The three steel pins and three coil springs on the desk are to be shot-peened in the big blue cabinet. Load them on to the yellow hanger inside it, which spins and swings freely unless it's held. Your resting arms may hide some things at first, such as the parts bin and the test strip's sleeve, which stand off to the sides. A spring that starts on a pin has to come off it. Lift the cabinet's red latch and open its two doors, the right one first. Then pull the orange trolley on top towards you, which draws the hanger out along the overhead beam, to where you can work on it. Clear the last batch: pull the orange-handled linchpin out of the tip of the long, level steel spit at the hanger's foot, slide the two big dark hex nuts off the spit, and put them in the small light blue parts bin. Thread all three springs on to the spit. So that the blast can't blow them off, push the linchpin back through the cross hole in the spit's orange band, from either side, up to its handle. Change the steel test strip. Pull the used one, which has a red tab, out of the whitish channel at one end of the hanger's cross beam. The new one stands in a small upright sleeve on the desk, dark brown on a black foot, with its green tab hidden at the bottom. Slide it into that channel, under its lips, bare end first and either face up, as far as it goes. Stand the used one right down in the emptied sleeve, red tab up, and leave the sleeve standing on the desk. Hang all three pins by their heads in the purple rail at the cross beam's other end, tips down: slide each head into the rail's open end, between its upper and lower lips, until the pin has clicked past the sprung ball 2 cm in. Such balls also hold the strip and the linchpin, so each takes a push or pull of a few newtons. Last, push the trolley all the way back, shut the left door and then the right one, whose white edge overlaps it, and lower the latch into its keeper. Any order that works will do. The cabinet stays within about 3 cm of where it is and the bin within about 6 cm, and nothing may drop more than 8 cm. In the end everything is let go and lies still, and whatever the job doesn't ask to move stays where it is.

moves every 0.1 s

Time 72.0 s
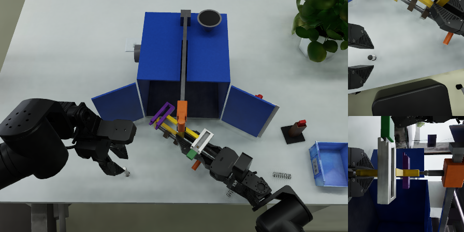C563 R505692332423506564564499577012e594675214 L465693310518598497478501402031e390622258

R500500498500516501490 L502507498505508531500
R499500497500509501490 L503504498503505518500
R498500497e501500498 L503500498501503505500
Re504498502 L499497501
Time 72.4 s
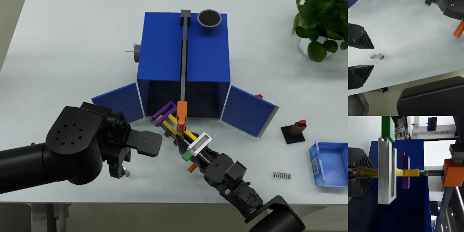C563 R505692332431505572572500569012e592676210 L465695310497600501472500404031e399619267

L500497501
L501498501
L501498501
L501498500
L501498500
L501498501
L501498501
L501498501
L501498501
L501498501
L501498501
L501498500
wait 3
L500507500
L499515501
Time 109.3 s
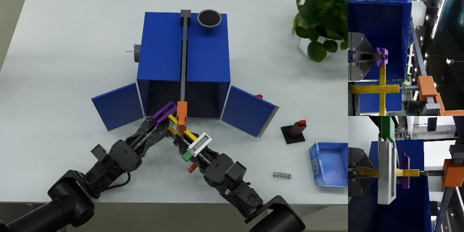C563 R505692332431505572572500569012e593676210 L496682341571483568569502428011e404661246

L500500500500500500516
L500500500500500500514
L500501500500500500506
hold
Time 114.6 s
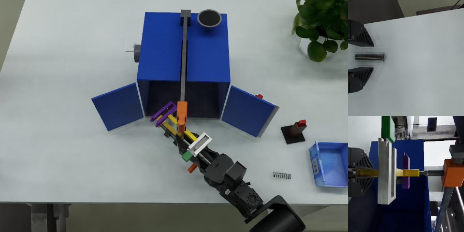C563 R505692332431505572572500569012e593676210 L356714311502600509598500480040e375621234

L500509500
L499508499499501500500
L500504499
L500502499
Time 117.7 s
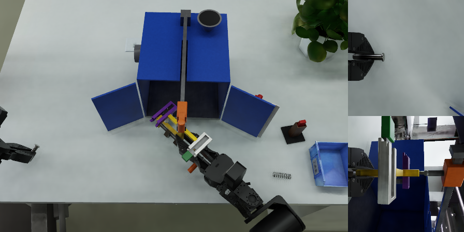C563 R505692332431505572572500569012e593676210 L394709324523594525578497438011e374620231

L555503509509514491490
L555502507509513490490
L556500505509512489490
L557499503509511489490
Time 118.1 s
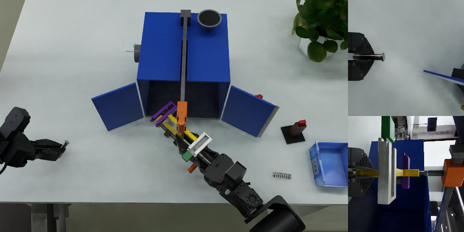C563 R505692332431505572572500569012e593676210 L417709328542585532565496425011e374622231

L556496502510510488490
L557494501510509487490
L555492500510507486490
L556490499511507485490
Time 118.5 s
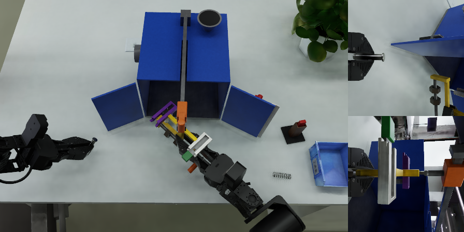C563 R505692332431505572572500569012e593676210 L440705329561570538555497417011e375626231

L554487498512505484490
L554485497512503483490
L553481496513501482490
L552477495514499481490
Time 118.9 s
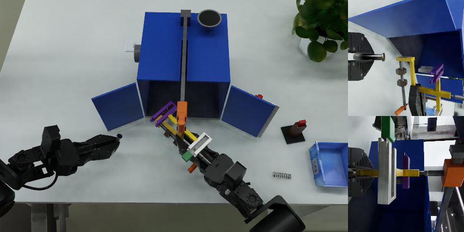C563 R505692332431505572572500569012e593676210 L461697329577544547553500415010e377632232

L548473494515495479490
L545470494517492478490
L536472493516489480490
L528473494515486482490
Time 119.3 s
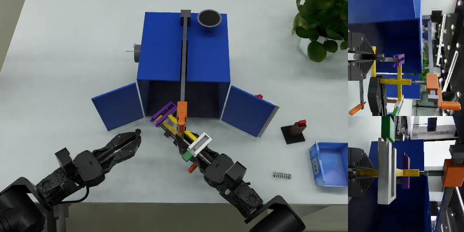C563 R505692332431505572572500569012e593676210 L478684328576506565565503424010e382643233

L523485504509490490490
L524496513503497496490
L511498513
L503496506
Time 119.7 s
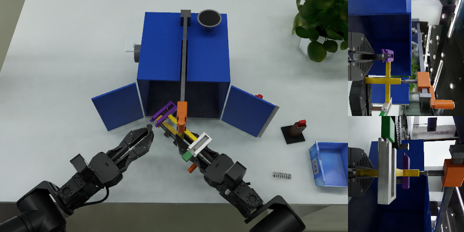C563 R505692332431505572572500569012e593676210 L485682330573498569569502428011e387650235

L498498502
L499497501
L500497501
L499497501
L500497501
L500497501
L500497501
L499497501
L499497501
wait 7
L502501501
L504501503
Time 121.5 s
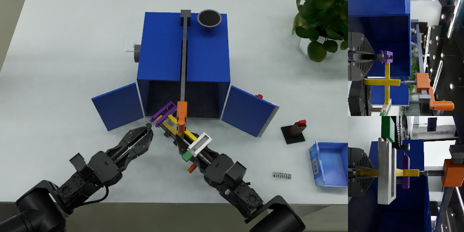C563 R505692332431505572572500569012e593676210 L485681331572498569569502428011e387650235

L505502505501500499490
L505502505
L505502505
L505502505
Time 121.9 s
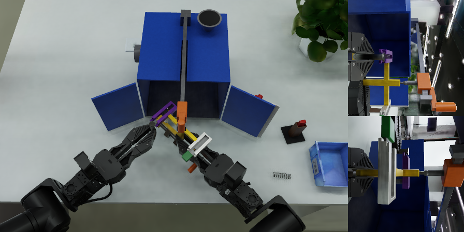C563 R505692332431505572572500569012e593676210 L487682333572497569569502428011e389652237

L503501505
L501502503
L500503502
L501504501
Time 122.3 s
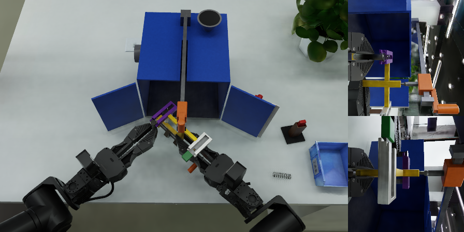C563 R505692332431505572572500569012e593676210 L488682334572497569569502428011e390653237

L501504500
L503503502
L504502504
L503501503
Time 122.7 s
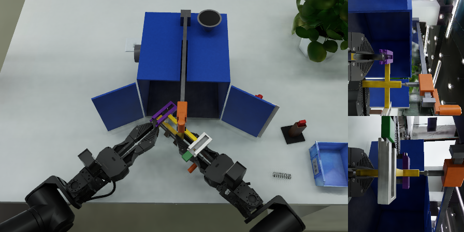C563 R505692332431505572572500569012e593676210 L489683334572496569569502428011e391653238

L504501503
L505501505
L505500505
L505500504
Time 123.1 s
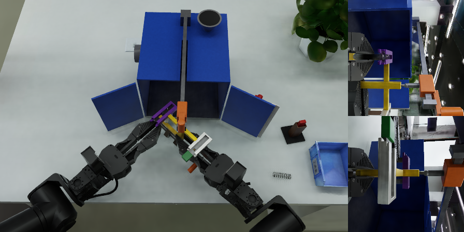C563 R505692332431505572572500569012e593676210 L490682336572497569569503428011e392654239

L505500505
L505501505
L505501505
L506501505
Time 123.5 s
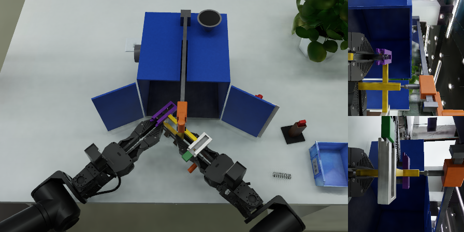C563 R505692332431505572572500569012e593676210 L492682338572497569569503428011e394655240

L505501505
L503500503
hold
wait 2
L500501500500500500516
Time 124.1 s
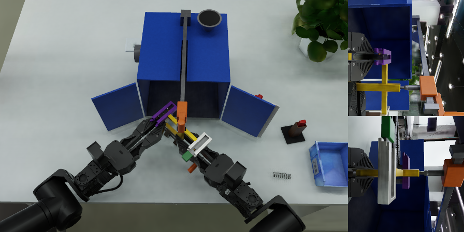C563 R505692332431505572572500569012e593676210 L493682339572497569569503428011e395655241

L500501500500500500516
L500501500500500500514
L500501500500500500506
hold
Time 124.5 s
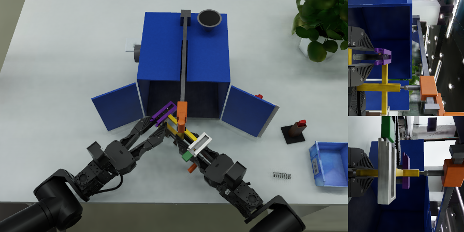C563 R505692332431505572572500569012e593676210 L493683339572497569569503428025e394655241

hold
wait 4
L489500488
L477501476
L470503470
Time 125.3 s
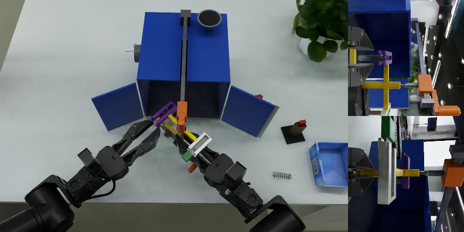C563 R505692332431505572572500569012e593676210 L487682333572496569569503428025e390652237

L472503469
L500512465491499507511
L528522461484499515511
L545517454482502516508
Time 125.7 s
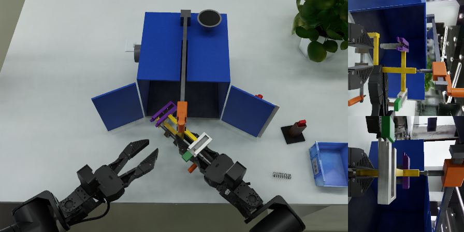C563 R505692332431505572572500569012e593676210 L488690320570517570570503429033e383645232

L543515456482501516500
L542515458483501516500
L542515459484501515500
L536514483490501509500
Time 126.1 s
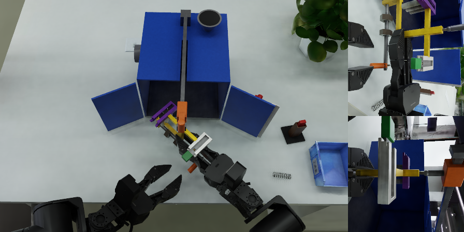C563 R505692332431505572572500569012e593676210 L504698304562548562570502429035e384644236

L532513504496502503500
L513511511
L503504505
L498501501
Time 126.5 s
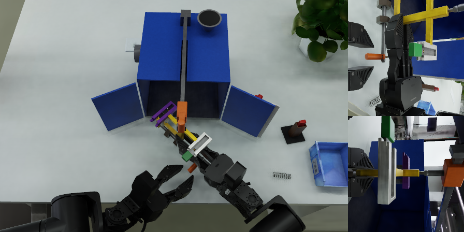C563 R505692332431505572572500569012e593676210 L510701306562551560569501428035e389648240

hold
hold
L501502502
L503504504
L503504504
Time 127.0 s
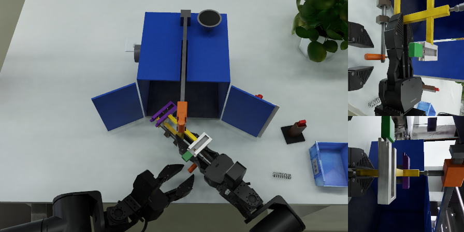C563 R505692332431505572572500569012e593676210 L510702307561551560570501428035e389649241

L503504504
L504504505
L503504504
L503504504
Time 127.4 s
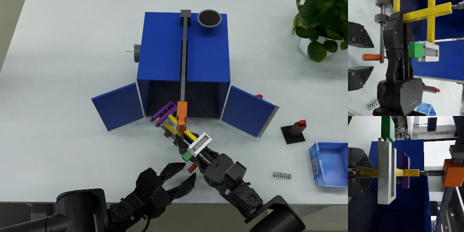C563 R505692332431505572572500569012e593676210 L512703309561551561570501428035e391650242

L504504504
L504504504
L503504504500500501500
L503504505
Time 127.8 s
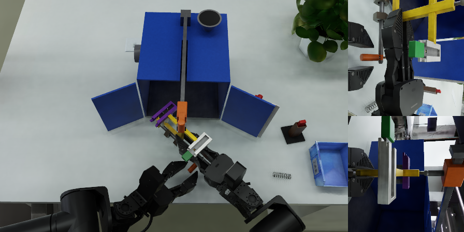C563 R505692332431505572572500569012e593676210 L513704310561551561570502428035e393651243

L503504504
L501503502
hold
hold
hold
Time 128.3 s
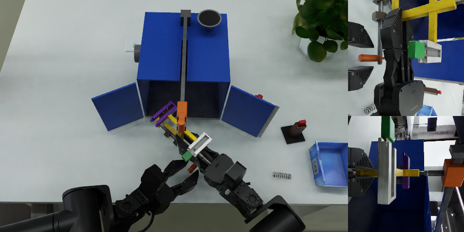C563 R505692332431505572572500569012e593676210 L514705311561551561570502428035e394652244

L500501500500501501465
L500501500500501501465
L500500500500500500474
L500500500500499500488
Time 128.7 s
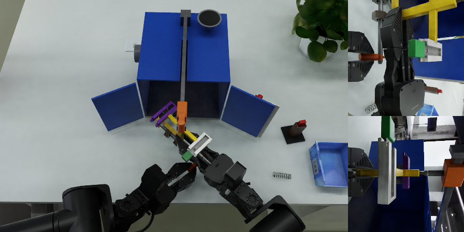C563 R505692332431505572572500569012e593676210 L514705311561552560569502428013e394652244

L500500500500499500488
L500500500500500500488
hold
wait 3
L500499501496500503490
